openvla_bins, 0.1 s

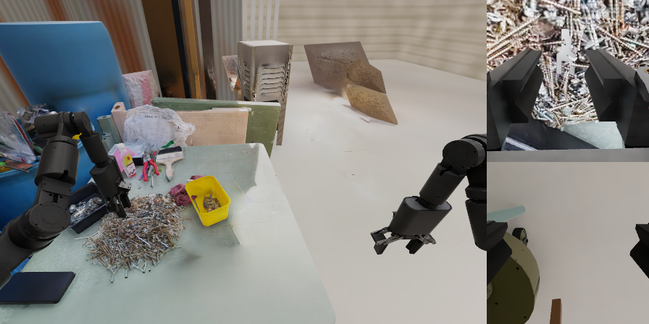R 432 257 607, 3 81 59, 100 -2 -2, 78. L -429 170 759, 0 81 58, 7 58 -81, 32. Base. Camera 626, 0 -82 -58

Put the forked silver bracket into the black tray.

128 128 128 128 128 128 255 128 131 130 128 128 128 108 128 128 128
